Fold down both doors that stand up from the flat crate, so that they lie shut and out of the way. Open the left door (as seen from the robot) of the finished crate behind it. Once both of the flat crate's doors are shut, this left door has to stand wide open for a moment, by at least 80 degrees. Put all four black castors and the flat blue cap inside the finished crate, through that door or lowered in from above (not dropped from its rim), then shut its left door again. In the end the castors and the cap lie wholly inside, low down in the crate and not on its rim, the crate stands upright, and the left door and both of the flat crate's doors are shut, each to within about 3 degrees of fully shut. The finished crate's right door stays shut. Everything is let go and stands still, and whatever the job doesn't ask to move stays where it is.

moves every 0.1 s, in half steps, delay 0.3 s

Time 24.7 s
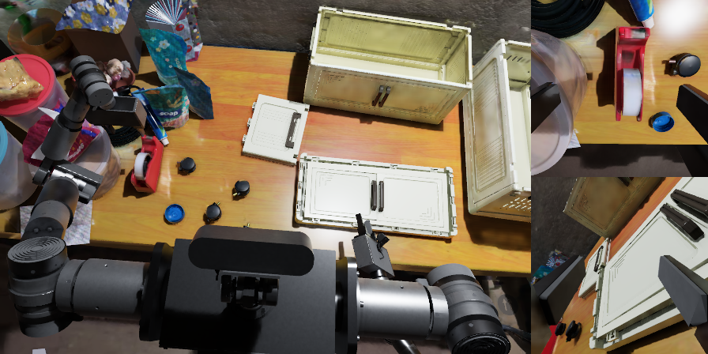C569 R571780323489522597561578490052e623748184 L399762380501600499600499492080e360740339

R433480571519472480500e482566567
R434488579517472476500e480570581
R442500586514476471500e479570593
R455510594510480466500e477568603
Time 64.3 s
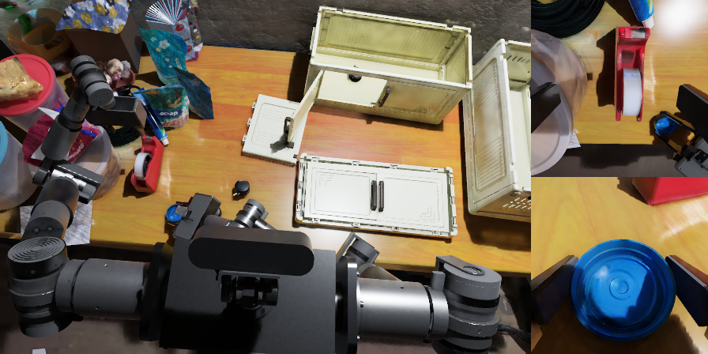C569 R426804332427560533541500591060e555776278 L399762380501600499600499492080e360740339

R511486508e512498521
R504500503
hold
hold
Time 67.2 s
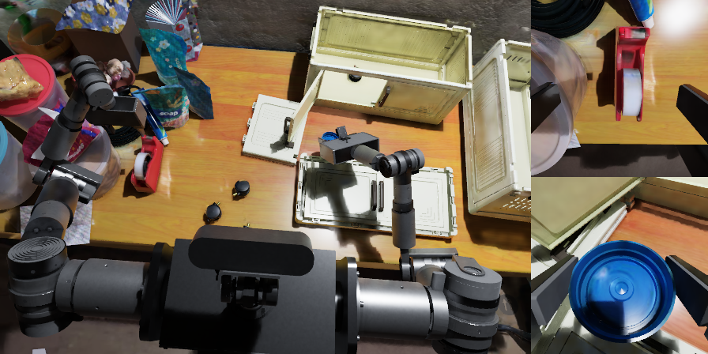C569 R551784391467571563593514533060e602778286 L399762380501600499600499492080e360740339

R523512614507510505500e480476550
R525514617509510505500e479474553
R523520614508510503500e478470555
R524526611505510502500e476466556
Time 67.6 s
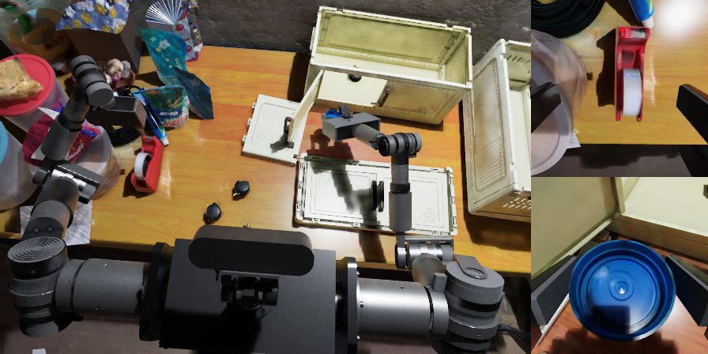C569 R555786414469566568595515528060e598775295 L399762380501600499600499492080e360740339

R520526604504508500500e476462556
R516526595506510499500e477462552
R512530583506508499500e477462547
R507532572504506498500e477462545
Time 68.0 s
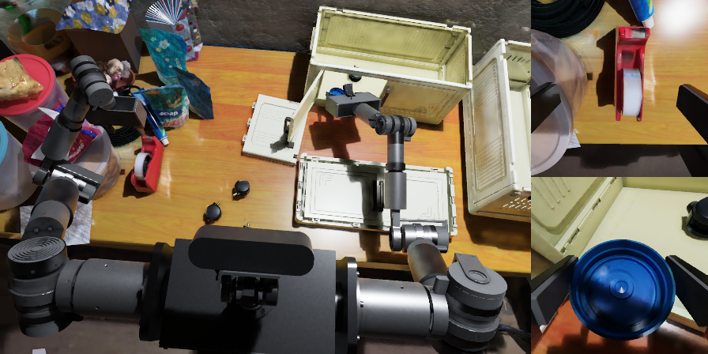C569 R561790435473562574596515522060e595769304 L399762380501600499600499492080e360740339

R503530561503506496500e478462542
R498526550504504496500e480464537
R496526538502504495500e482468531
R494524528500504496500e485470528
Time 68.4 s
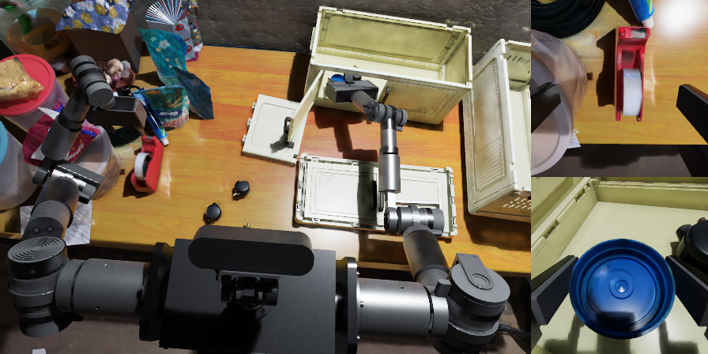C569 R565797454479559578598513517060e590761315 L399762380501600499600499492080e360740339

R494516523503502496500e488476521
R494512514e492482515
R495506507e495488509
R497502504e497494504
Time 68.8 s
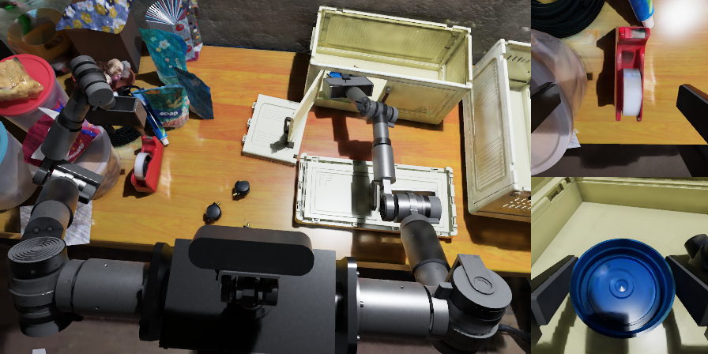C569 R565803463484558580599508513060e586754322 L399762380501600499600499492080e360740339

hold
hold
hold
hold
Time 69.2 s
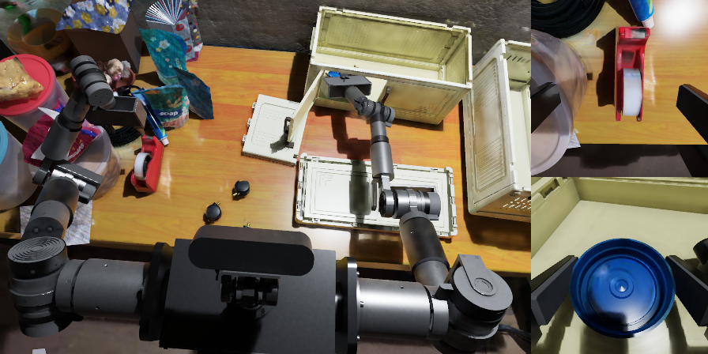C569 R564805465485557581599507513060e585752324 L399762380501600499600499492080e360740339

R500500500499500498514
R500500500499500498512
hold
hold
hold
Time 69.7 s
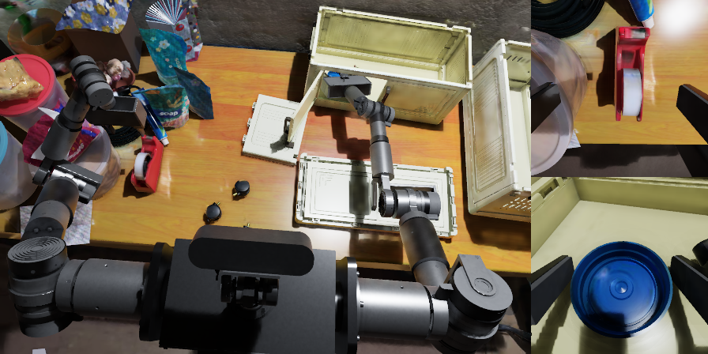C569 R564805465486557581599506513070e585752324 L399762380501600499600499492080e360740339

hold
R502478486
R504456471
R514456469504498489500
R520470463505496478500
R517470463506494477500
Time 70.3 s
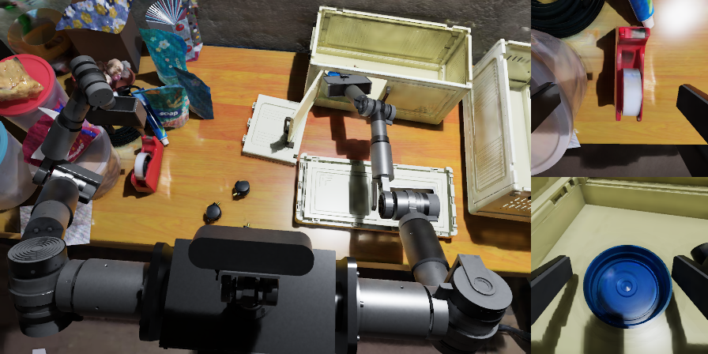C569 R563801463485558580599507514071e585754322 L399762380501600499600499492080e360740339

R517472463506494477500
R511488477504498485500
R504500494
hold
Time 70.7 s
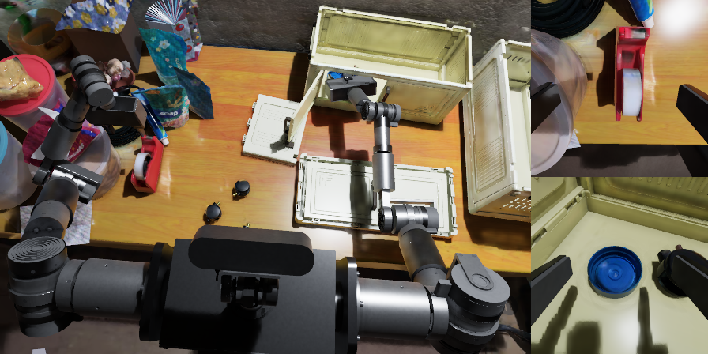C569 R567793456491556582598492517071e586761315 L399762380501600499600499492080e360740339

hold
hold
R498498496e501502497
R495494485499500503500e505510488
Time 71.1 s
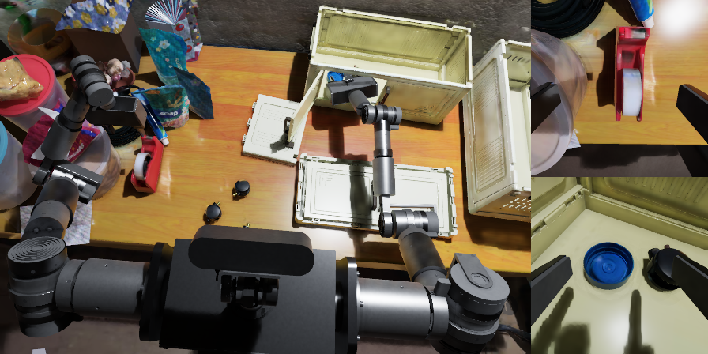C569 R568792454493556583598487517071e587763312 L399762380501600499600499492080e360740339

R489488468e509518478
R482484451499500503500e513526467
R473484433498498505500e517532458
R466482418498498505500e520536450
R457484403498496505500e521536443
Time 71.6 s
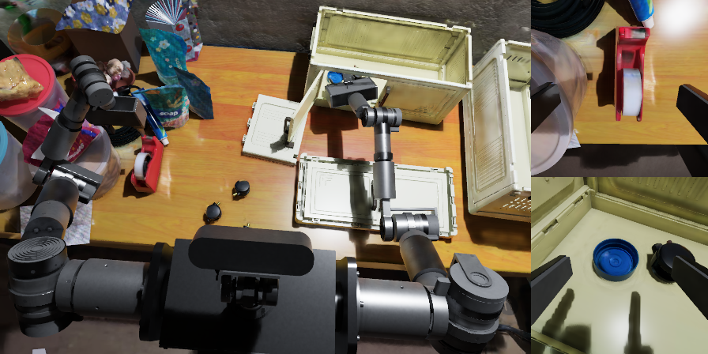C569 R566790449492556582598489517071e588766309 L399762380501600499600499492080e360740339

R445486389498494505500e524536439
R442490377496494504500e523534437
R442492373494494505500e522530440
R442494375495494507500e521524443
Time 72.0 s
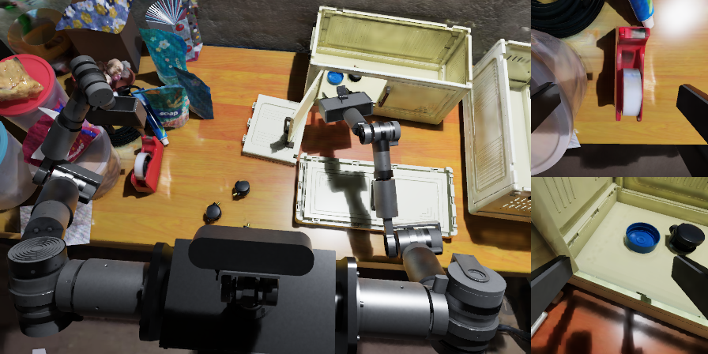C569 R559786434488557581598494519071e591772301 L399762380501600499600499492080e360740339

R449496383496492504500e518520446
R458498398495494503500e514516455
R470498421496496504500e510510466
R483498453e507506479
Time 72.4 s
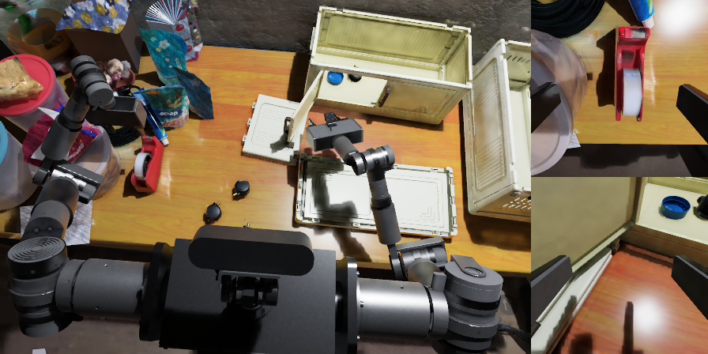C569 R545784404481560578597500523071e596779287 L399762380501600499600499492080e360740339

R496502484e503502492
hold
hold
hold
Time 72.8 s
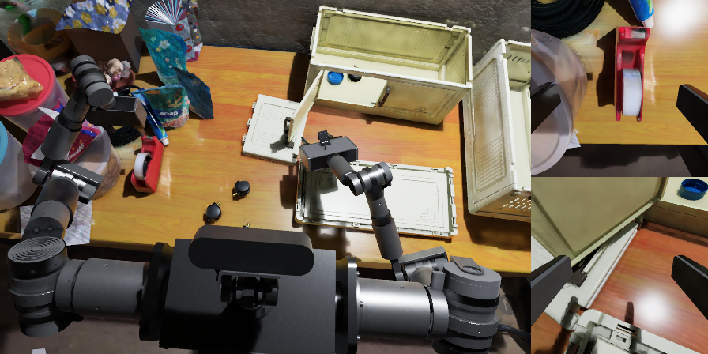C569 R539783390478561576597503526071e598781281 L399762380501600499600499492080e360740339

hold
R487504495497500499500e494500505
R449520483488500504500e474498515
R400538465481500507500e447496524
R362546450476500505500e426490535
R339544432472500503500e409484543
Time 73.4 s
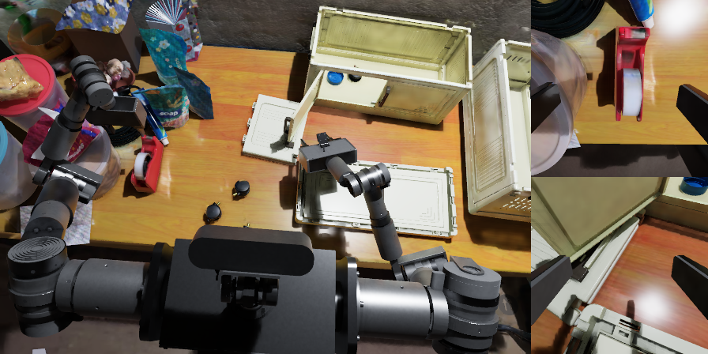C569 R539785389478562575597503526071e598781281 L399762380501600499600499492080e360740339

R338534420477502498500e401476542
R348522414483504493500e399470539
R370512417489506487500e399464534
R392498426496508487500e407462528
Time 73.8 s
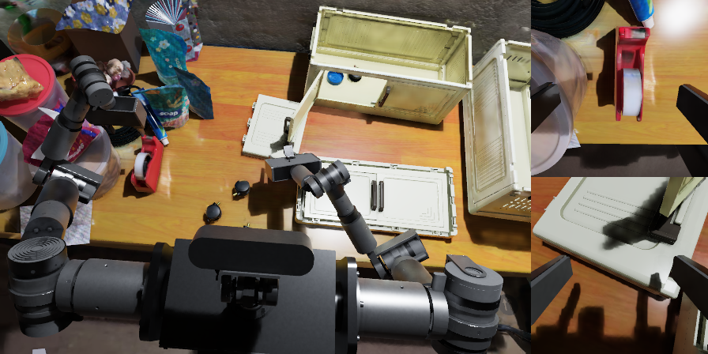C569 R509796376478576561597511521071e581778288 L399762380501600499600499492080e360740339

R417490441503508487500e422464523
R443486457506506490500e443472515
R468490476504504494500e466482508
R485494492e486492503
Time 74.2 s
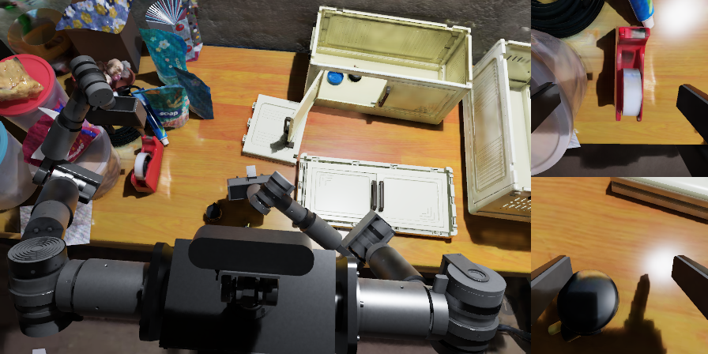C569 R486800359490582556599504512071e563772295 L399762380501600499600499492080e360740339

R495496498
hold
hold
hold
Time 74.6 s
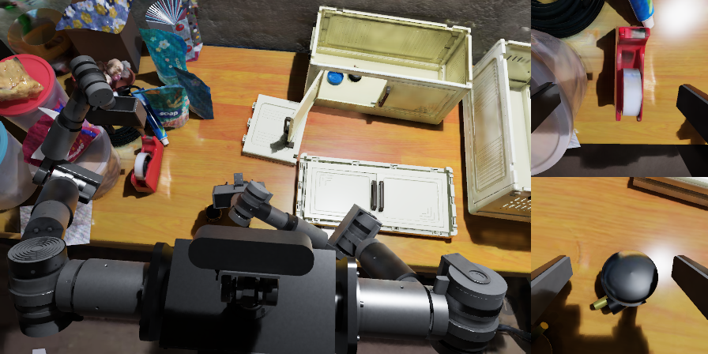C569 R480798355494581558600500510071e555768296 L399762380501600499600499492080e360740339

R502508504500500500507
R503514505500500500507
R504516503
R504512503
R501512502
R500512500
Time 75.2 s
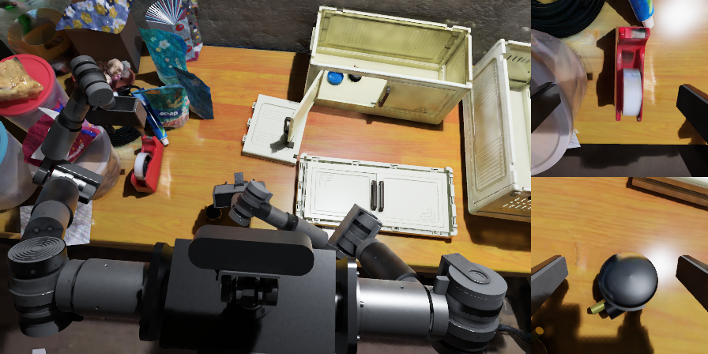C569 R480799356495581559600500510078e556768296 L399762380501600499600499492080e360740339

R501512497
R502510499e501508484
R500510500e501508484
R499510498
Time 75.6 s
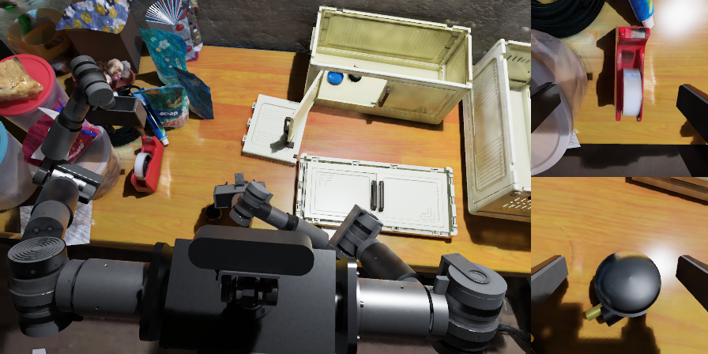C569 R480801356495581559600500510078e556769296 L399762380501600499600499492080e360740339

R500508500
R502508499
R502506499
R500506500
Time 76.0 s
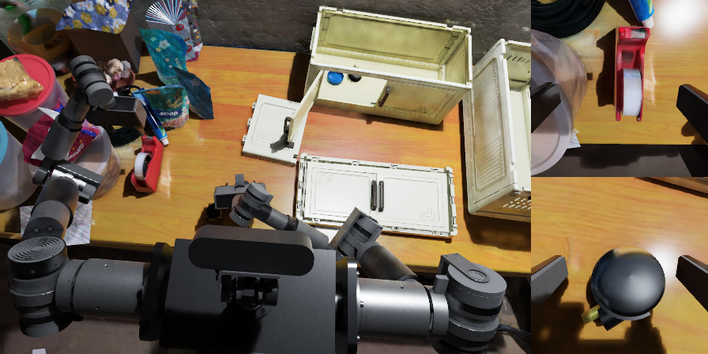C569 R480803356495581559600500509078e556770294 L399762380501600499600499492080e360740339

R500506500
R500508500e499508485
R500508500e499508485
R500508496
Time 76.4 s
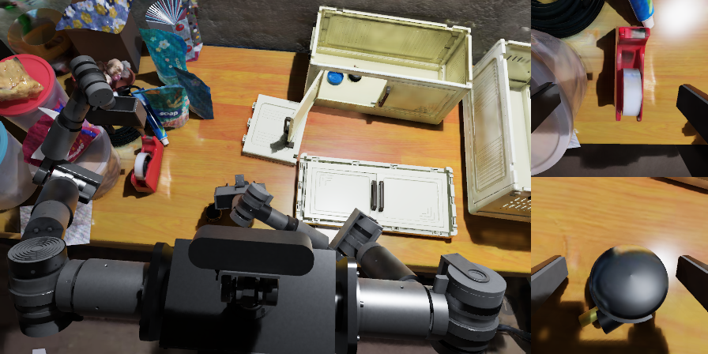C569 R480805356495581558600500509078e557770294 L399762380501600499600499492080e360740339

R501506497
R500506500
R500506500
hold
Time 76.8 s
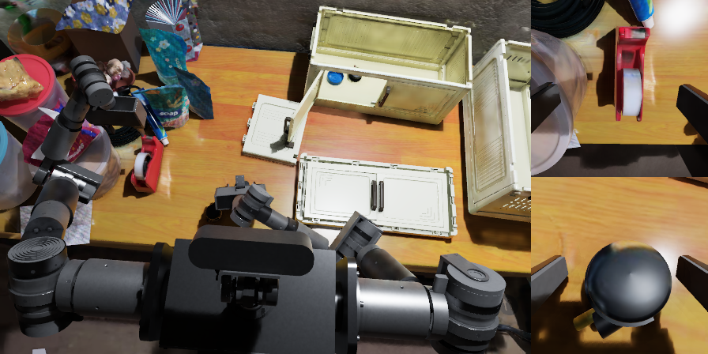C569 R480806356495581559600500509078e557771292 L399762380501600499600499492080e360740339

hold
hold
hold
R500500500500500500495
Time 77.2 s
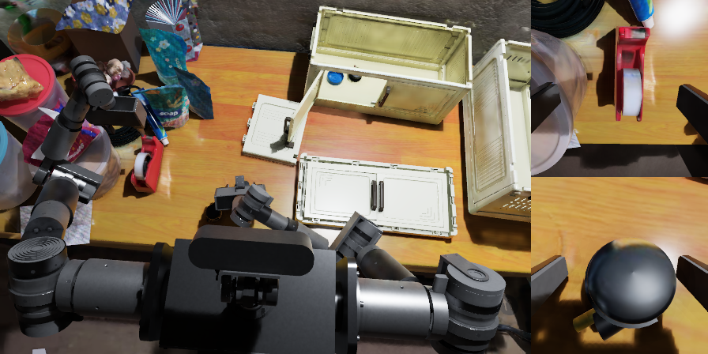C569 R480807356495581558600500509078e557771291 L399762380501600499600499492080e360740339

R500500500500500500495
R500500500500500500489
R500500500500500500489
R500500500500500500489
R500500500500500500489
R500500500500500500489
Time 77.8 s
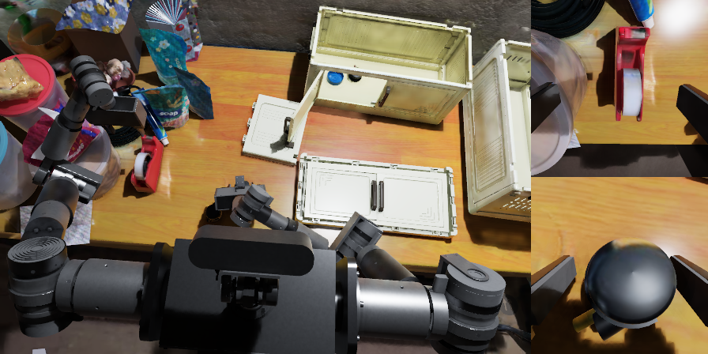C569 R480807356495581558600500509064e557771291 L399762380501600499600499492080e360740339

R500500500500500500489
R500500500500500500489
R500500500500500500489
R500502500500500500489
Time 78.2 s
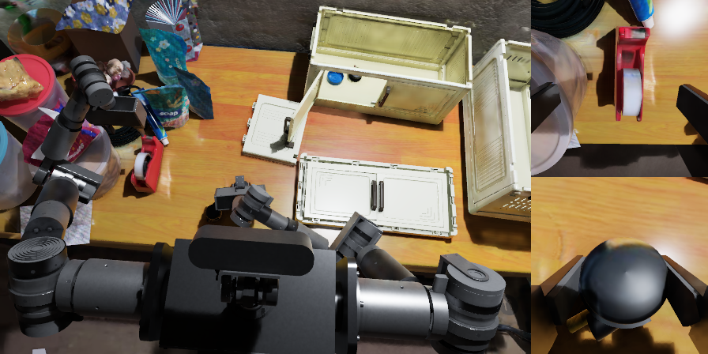C569 R480807356495581558600500509046e557771291 L399762380501600499600499492080e360740339

R500500500500500500495
R500500500500500500495
R504458500500500500495
R508416503500500500505
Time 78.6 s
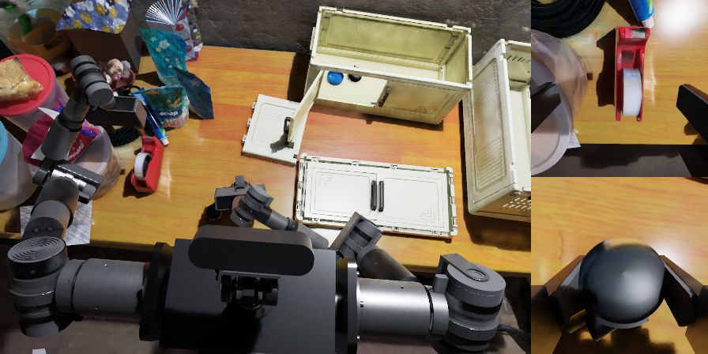C569 R480807356495581559600500509044e556771292 L399762380501600499600499492080e360740339

R530404512
R555406517
R537448515
R509486509e511494517
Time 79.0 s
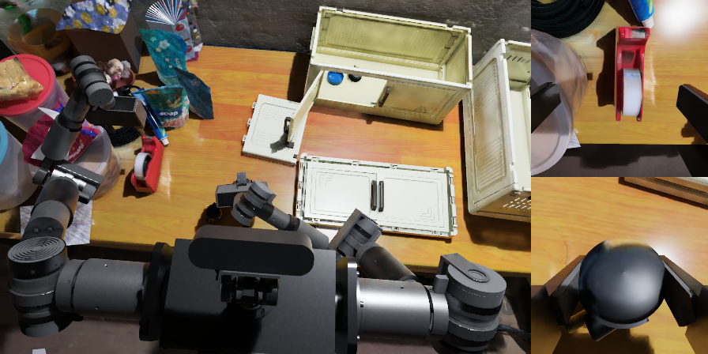C569 R482800356496582558600499509044e556770293 L399762380501600499600499492080e360740339

Re508496512
hold
hold
hold
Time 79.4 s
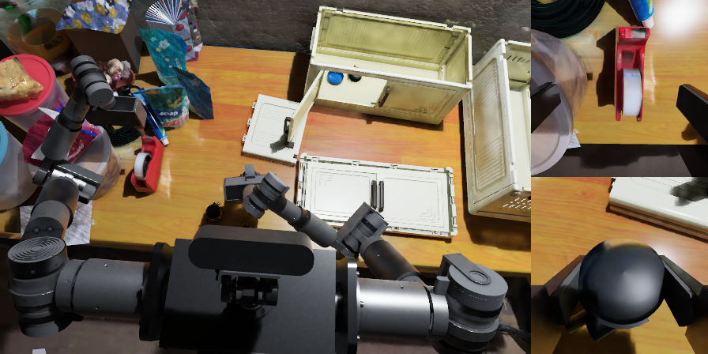C569 R488788357494581558600500510044e558768299 L399762380501600499600499492080e360740339

hold
R507502505499498503500e509506496
R529506522497494508500e531522482
R565510541497494513500e558538464
R610514560503496514500e582550449
R656514572510498511500e602554432
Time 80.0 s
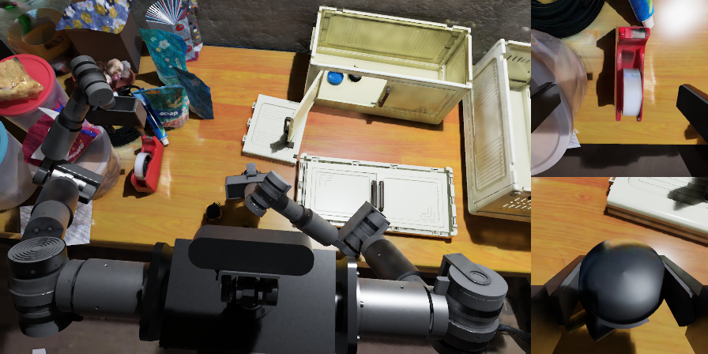C569 R489787358494581558599500510044e559768300 L399762380501600499600499492080e360740339

R699508573517502503500e609548419
R721498563522506496500e610538415
R716488545525508488500e599526420
R682484526521508483500e579514434
